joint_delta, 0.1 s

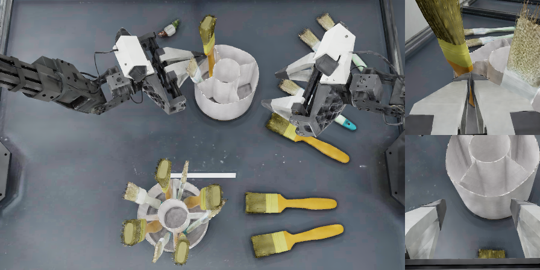R joints -23 -19 60 2 -7 7, 130 -134 150, 29 77 -57, 89 -44 -14, 58. L joints 23 25 40 0 -58 0, 204 3 110, 41 -90 -12, -91 -42 1, 0. Camera -148 -4 822, 28 0 -96, -1 -100 0

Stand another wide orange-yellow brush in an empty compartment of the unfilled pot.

R546483494514591492501 L498513515502520504500
